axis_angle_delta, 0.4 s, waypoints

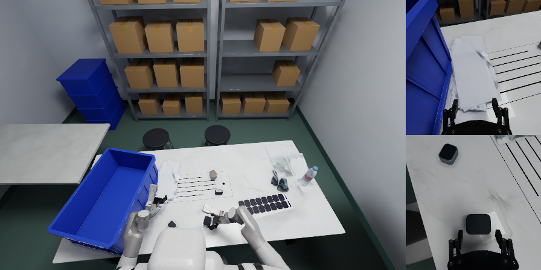R 311 -111 69, 17 52 -83, 95 -31 0, 67. L 458 230 121, 78 -10 -61, -15 -99 -2, 70. Camera -48 -69 1257, 68 0 -73, -1 -100 -1

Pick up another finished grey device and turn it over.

right position: 0.5 1.7 -2.5; rotation: 0.77 -0.31 -0.55 0.7; gripper: 6.8
